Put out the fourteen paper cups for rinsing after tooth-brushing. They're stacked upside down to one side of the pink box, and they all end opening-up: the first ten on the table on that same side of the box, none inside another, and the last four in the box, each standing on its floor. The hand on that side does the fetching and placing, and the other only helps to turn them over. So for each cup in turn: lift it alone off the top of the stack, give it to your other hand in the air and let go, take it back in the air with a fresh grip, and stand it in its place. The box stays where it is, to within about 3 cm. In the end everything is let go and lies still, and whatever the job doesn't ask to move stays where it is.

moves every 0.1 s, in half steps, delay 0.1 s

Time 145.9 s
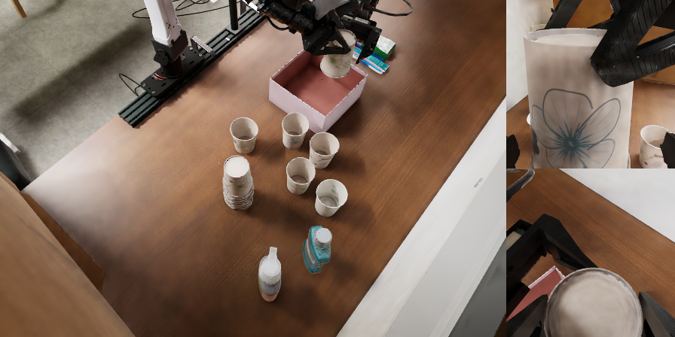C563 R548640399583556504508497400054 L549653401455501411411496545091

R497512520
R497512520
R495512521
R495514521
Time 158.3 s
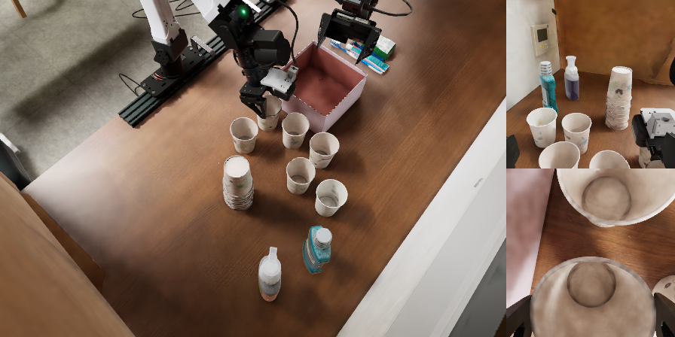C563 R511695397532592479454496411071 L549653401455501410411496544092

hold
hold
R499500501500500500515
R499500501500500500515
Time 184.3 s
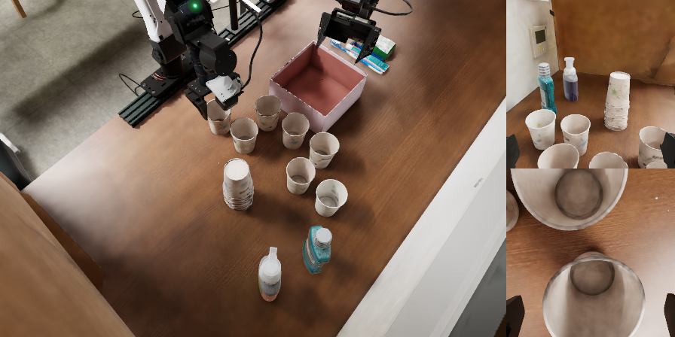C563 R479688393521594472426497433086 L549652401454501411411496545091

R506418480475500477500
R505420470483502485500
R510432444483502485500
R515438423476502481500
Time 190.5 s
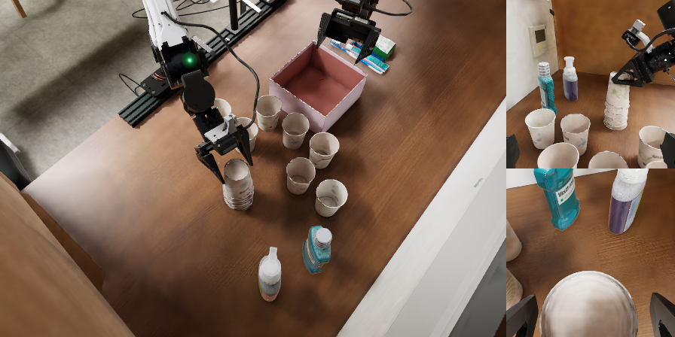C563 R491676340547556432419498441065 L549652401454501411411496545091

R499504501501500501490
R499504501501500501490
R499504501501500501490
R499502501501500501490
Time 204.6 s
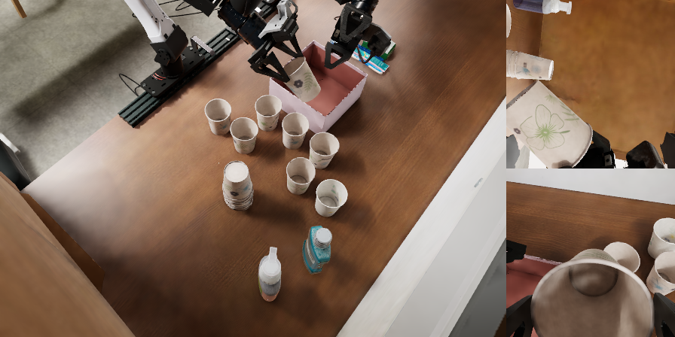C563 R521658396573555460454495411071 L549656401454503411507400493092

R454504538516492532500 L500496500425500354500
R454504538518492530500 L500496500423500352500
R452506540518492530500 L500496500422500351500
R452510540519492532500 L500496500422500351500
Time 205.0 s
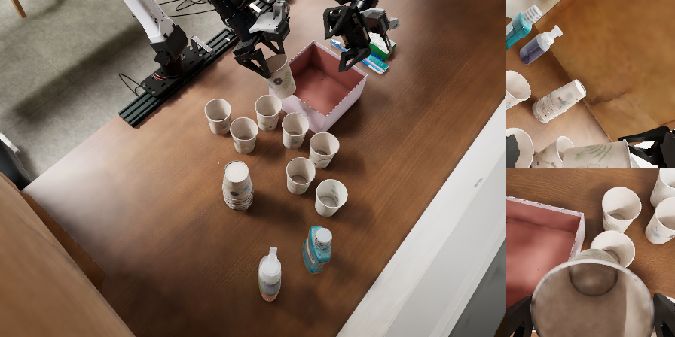C563 R510660402556577469456495410071 L549654401454502411436430531092

R454516541519492534500 L500496500422500351500
R455520540519492534500 L500496500443500391500
R457522538520492536500 L500496500464500433500
R462526536520492536500 L500496500481500466500
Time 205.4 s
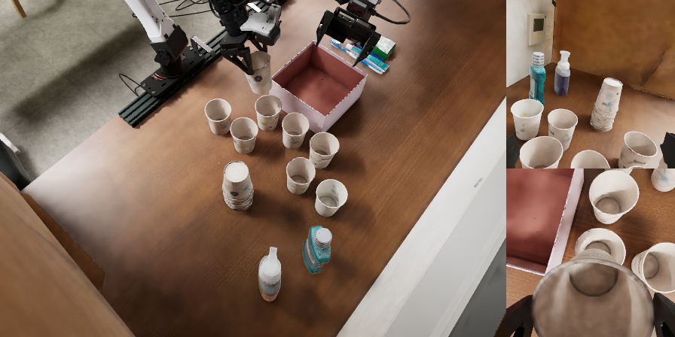C563 R500664406537590478458496409071 L549653401454502411412487545092

R468532533522492535500 L500496500489500483500
R475552529515492522500 L500496500495500491500
R481568526510494510500 L500496500496500496500
R479570528508494506500
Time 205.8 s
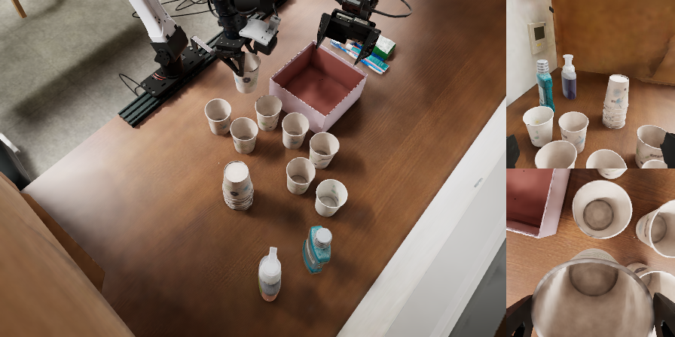C563 R497670408525596485459496409071 L549653401454502411411495546092

R478578526508494506500
R488576522506494503500
R488576522507494504500
R487556521507494504500
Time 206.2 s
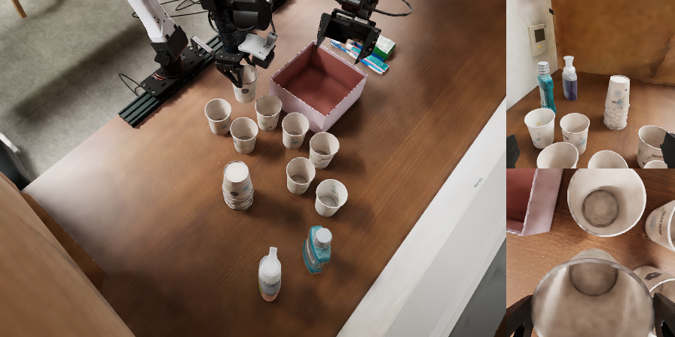C563 R496681409524596485459496409071 L549652401454501411411496546092

R487548521507494504500
R490548521507494504500
R488548519507494504500
R487546521507494504500
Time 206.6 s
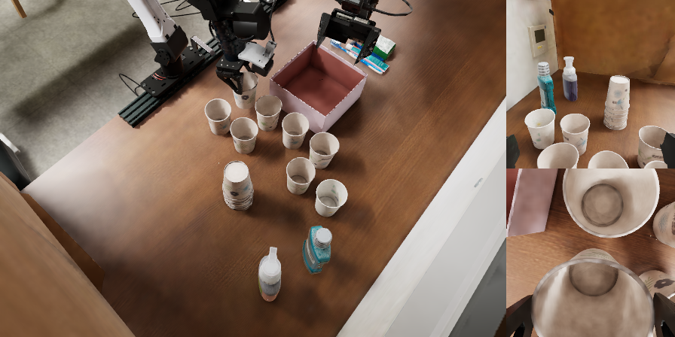C563 R496686409524596485459496409071 L549652401454501411411496546092

R487542521508494506500
R487540521507494507500
R488538519508494506500
R487538521508494506500
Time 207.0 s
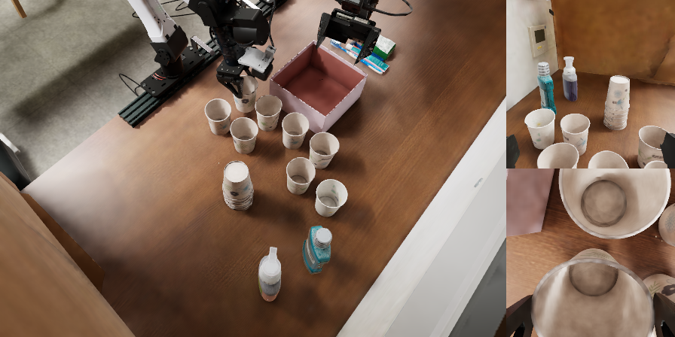C563 R496690409525596485459496409071 L549652401454501411411496546092

R487538521507494507500
R487532521507494507500
R487526521507494507500
R488520519507494504500
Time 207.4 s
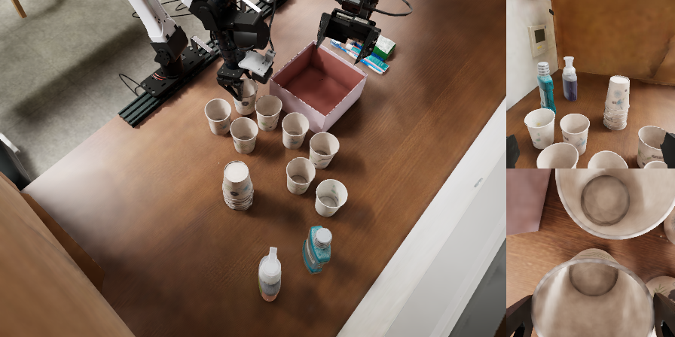C563 R496692409524596485459496409071 L549652401454501411411496546092

R488520519507494504500
R488520519507494504500
R488520519507494504500
R491514517506494503500
R497508511
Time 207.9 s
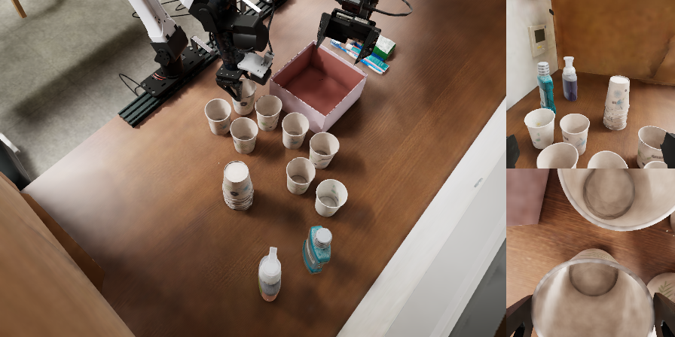C563 R494694411523597488460498408071 L549652401454501411411496546092

R498502507
hold
hold
hold
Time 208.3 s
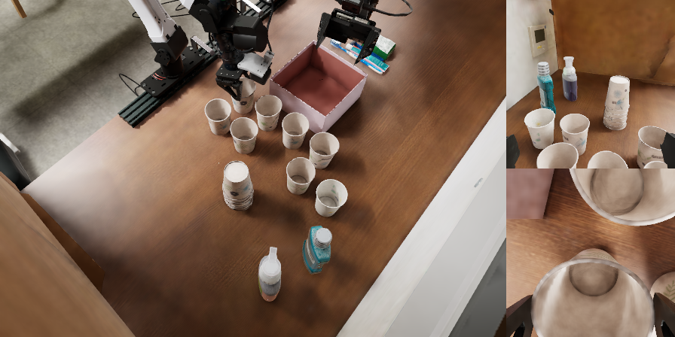C563 R494695412523597489462498408071 L549652401454501411411496546092

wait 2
R499500499499502501515
R499498499499502501515
R506472494493502487509
R512446492488502476500
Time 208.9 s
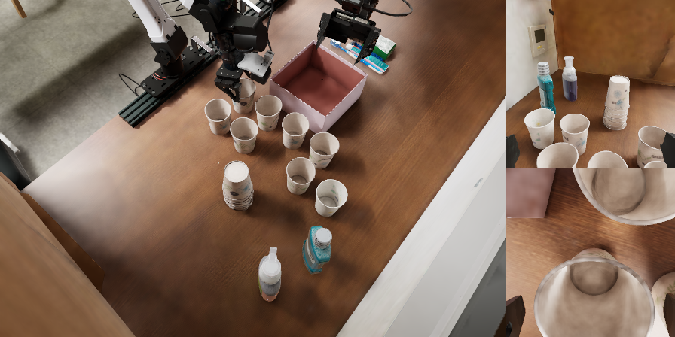C563 R494694412524596489462498408085 L549652401454501411411496546092

R513426490484502466500
R512422492483502464500
R502426473487506474500
R494428456489510483500
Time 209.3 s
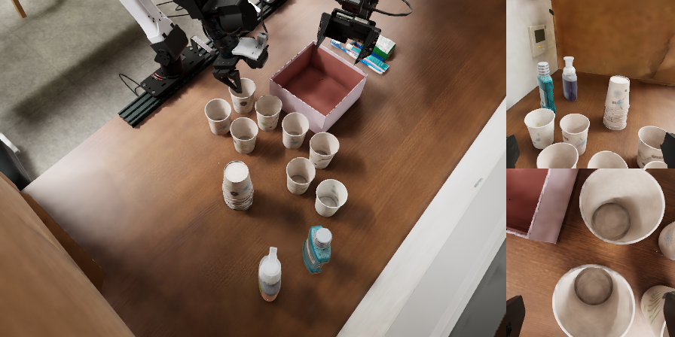C563 R496683411541589480461498408085 L549652401454501411411496546092

R492444430489516486500
R497450415485518481500
R494460409484518480500
R499470438489510486500
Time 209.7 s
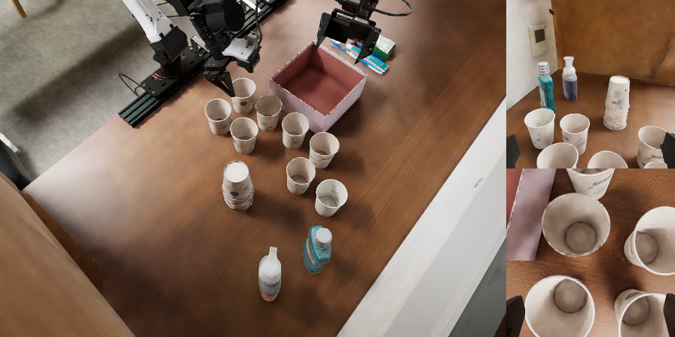C563 R493678401544585471451496413085 L549652401454501411411496546092

R496476440489508486500
R495476431488512484500
R489480416488516484500
R490494446495510491500
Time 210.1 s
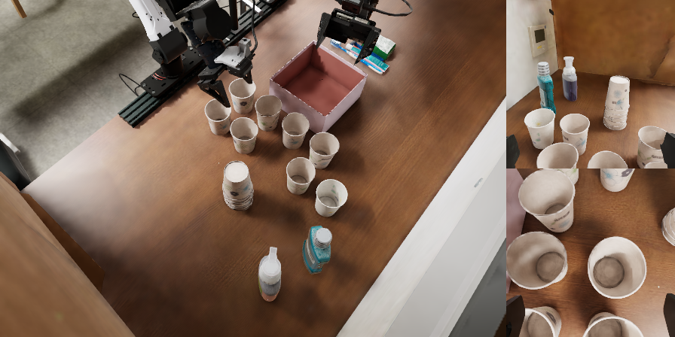C563 R491673387549577459441494419085 L549652401454501411411496546092

R490496446495510491500
R490492435492512488500
R484492419490518487500
R489500447496512493500
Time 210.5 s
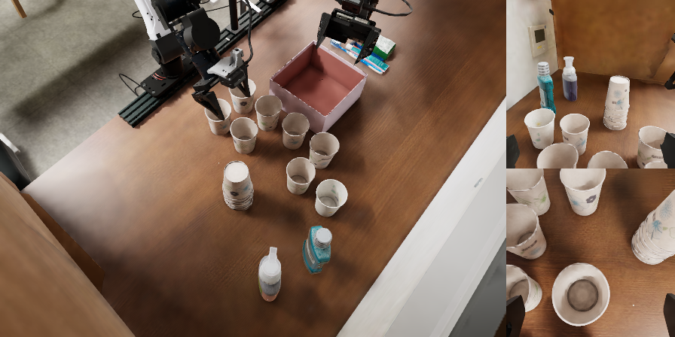C563 R489671378550572451436493424085 L549652401454501411411496546092

R489498447496512490500
R488492435493514487500
R482492423492518486500
R487498446496512490500
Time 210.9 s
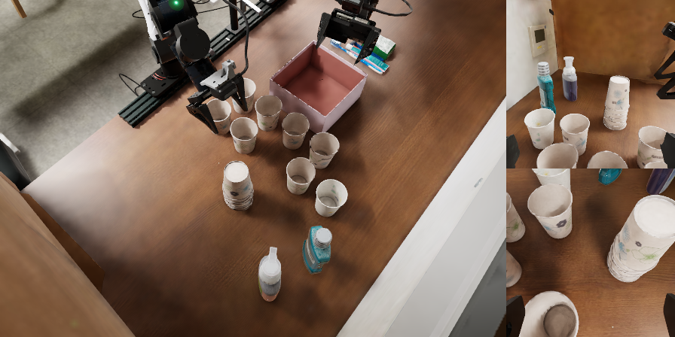C563 R487670366550565442428493431085 L549652401454501411411496546092

R490496454497512491500
R491492456497512491500
R488492453496512490500
R491488456496512490500
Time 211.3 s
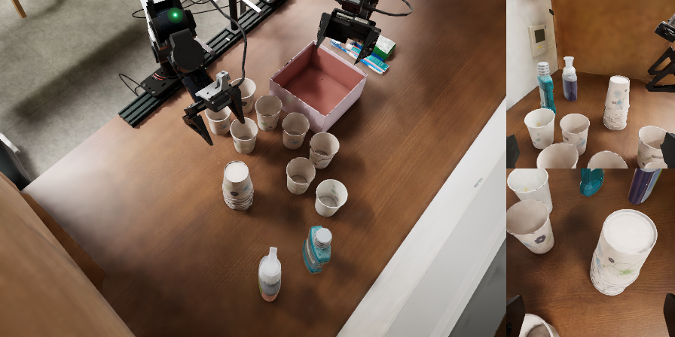C563 R485671360548562438425494435085 L549652401454501411411496546092

R492486463497510489500
R495486469499508490500
R495482469497508491500
R497482467497508491500
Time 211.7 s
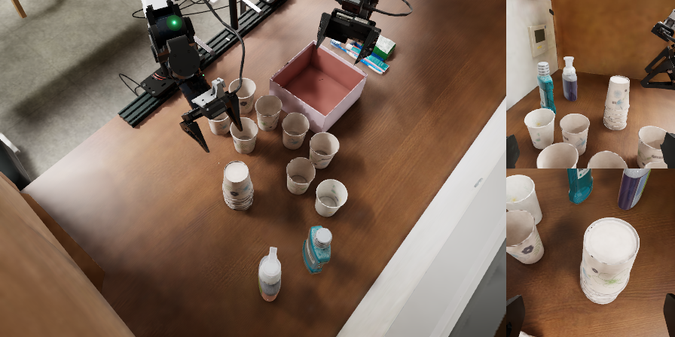C563 R484671357548560436422495437085 L549652401454501411411496546092

R495478466495508491500
R497476465495508491500
R498474472496506493500
R499476476496506493500
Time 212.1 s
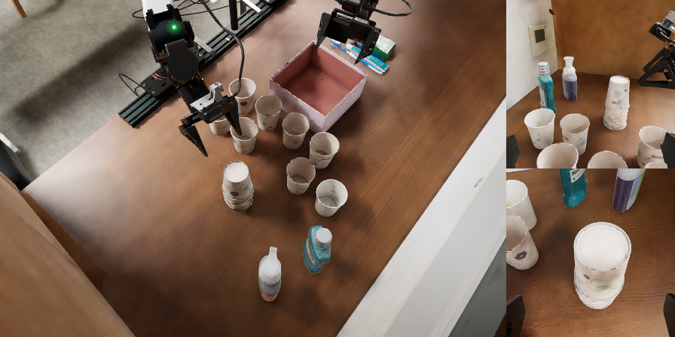C563 R483671355547559435421496439085 L549652401454501411411496546092

R499474479496504493500
R499474479496504493500
R499476479497504494500
R501476480497504494500
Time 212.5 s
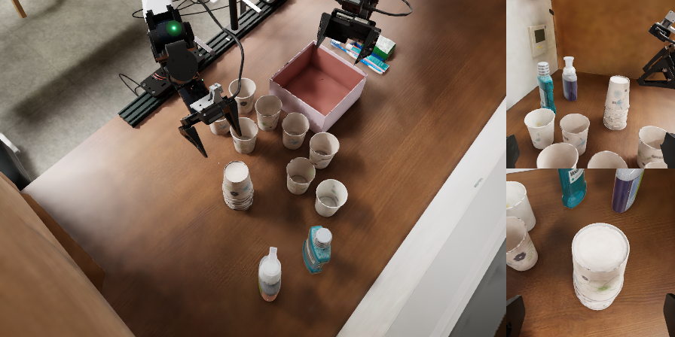C563 R483671354547559435421496439085 L549652401454501411411496546092

R500480486496504496500
R500490492
R499496496
R499498496
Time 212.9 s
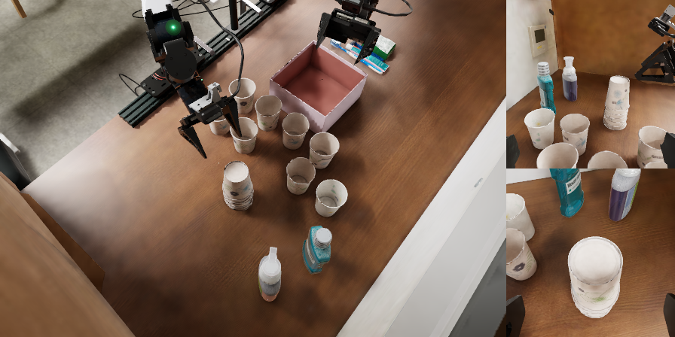C563 R483669352548557433420497440085 L549652401454501411411496546092

hold
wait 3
R510514485500500500495
R521530469500500500495
R518530478
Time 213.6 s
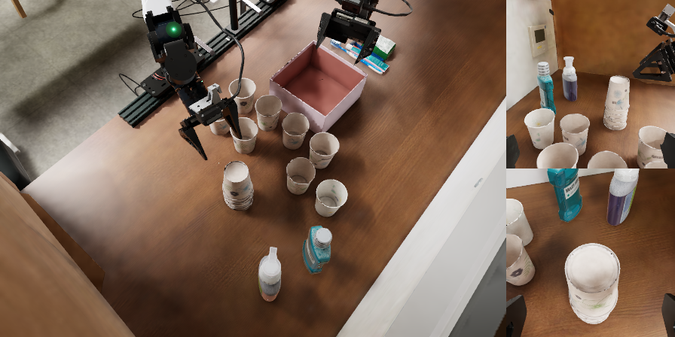C563 R484669350548555432420497441082 L549652401454501411411496546092

R517534481
R518524478
R522528477
R516524491
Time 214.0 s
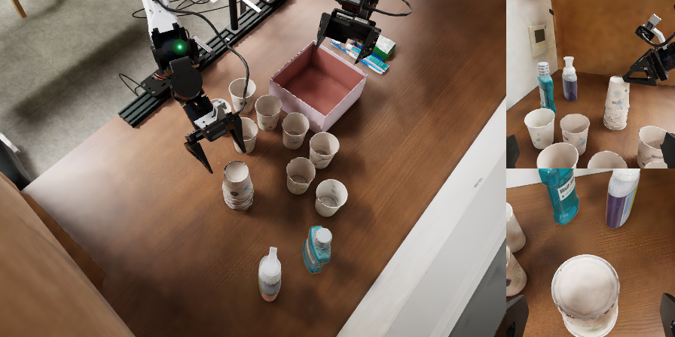C563 R487674345548556432419498441081 L549652401454501411411496546092

R514518492
R513512490
R514516489
R514518492
